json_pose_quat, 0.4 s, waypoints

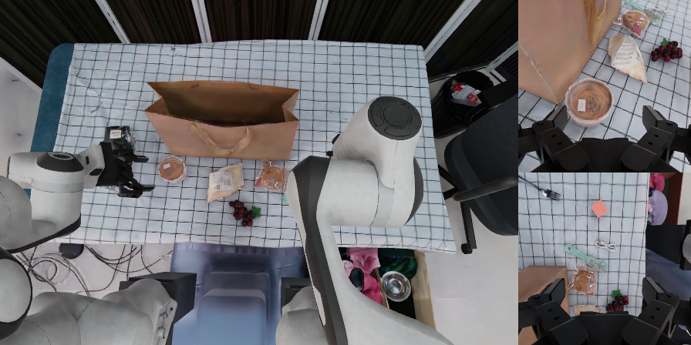R 336 -247 325, 1 1 -100, -100 -2 -1, 85. L 375 256 124, 19 -67 -71, -92 -37 10, 85. Camera 153 -82 1026, 26 1 -97, 4 -100 0
{"right": {"position": [0.336, -0.247, 0.325], "rotation": [0.004, -0.713, 0.702, 0.000], "gripper": 0.085}, "left": {"position": [0.375, 0.256, 0.124], "rotation": [0.249, 0.778, -0.502, 0.284], "gripper": 0.085}}

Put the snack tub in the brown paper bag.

{"left": {"position": [0.391, 0.251, 0.056], "rotation": [0.215, 0.784, -0.439, 0.383]}}
